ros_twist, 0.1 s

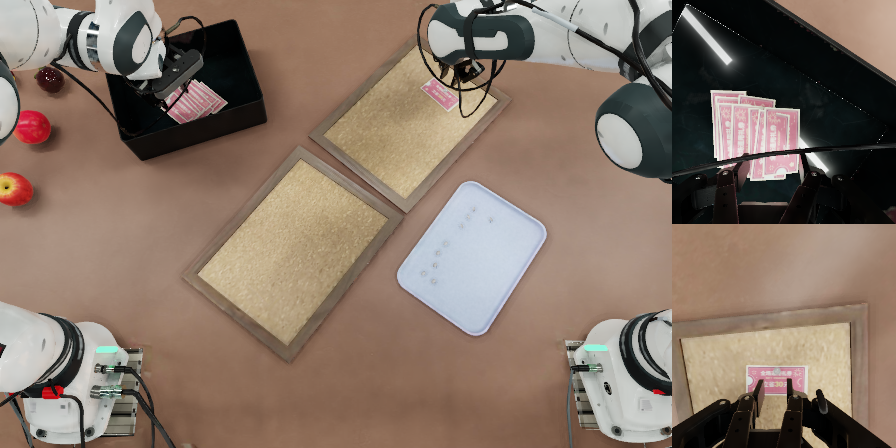R 617 -238 61, 0 0 -100, -72 -69 0, 29. L 581 399 48, -2 1 -100, -76 65 3, 59. Camera -91 12 1038, 34 1 -94, 0 -100 -1

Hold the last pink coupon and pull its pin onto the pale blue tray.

right_twist: {linear: {x: 0.000, y: 0.000, z: 0.000}, angular: {x: 0.00, y: 0.00, z: 0.00}}
right_gripper: {position: 0.029}
left_twist: {linear: {x: 0.004, y: -0.002, z: -0.002}, angular: {x: 0.00, y: 0.02, z: 0.00}}
left_gripper: {position: 0.059}
